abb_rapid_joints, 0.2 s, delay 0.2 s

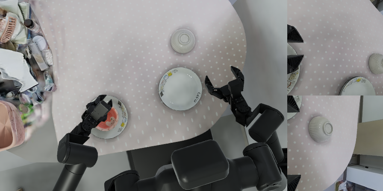R joints 26 -23 -18 -160 -56 72 -28, 373 -231 185, 80 11 -59, 16 -99 3, 108. L joints 36 61 34 -150 33 62 -35, 342 269 180, 45 -40 -80, -80 -59 -15, 26. Camera 280 118 1540, 4 -1 -100, -21 -98 0
T_ROB_R: MoveAbsJ [25.8,-22.7,-17.9,-159.5,-55.8,72.2,-27.8], vmax, fine, tool0;
T_ROB_R: g_MoveTo 108.0;
T_ROB_L: MoveAbsJ [36.0,61.3,33.9,-150.2,33.2,61.9,-34.7], vmax, fine, tool0;
T_ROB_L: g_MoveTo 25.9;

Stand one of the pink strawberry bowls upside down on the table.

T_ROB_L: MoveAbsJ [33.8,81.7,30.9,-142.2,35.7,58.1,-43.2], vmax, fine, tool0;
T_ROB_L: g_MoveTo 26.3;
